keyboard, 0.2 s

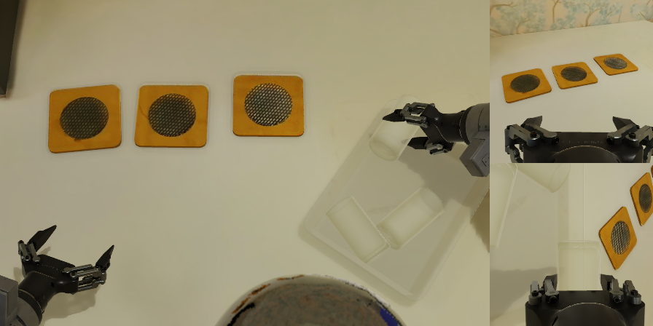R 284 1030 524, -51 78 36, -64 -62 45, 62. L -262 971 299, 29 57 77, 94 -3 -33, 103. Camera 1128, 0 91 40, 100 0 0

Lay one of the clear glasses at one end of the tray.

R> a2 f39 w1 x17
